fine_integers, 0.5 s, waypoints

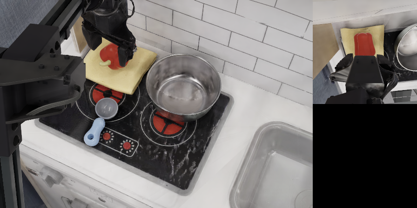R 378 133 65, -3 0 -100, -12 -99 0, 55. Camera 28 -139 616, 46 24 -86, 47 -88 0
37797,13334,6484,31334,-1809,-452,5538

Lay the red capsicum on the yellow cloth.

37256,13499,8684,31403,-1821,-441,5600
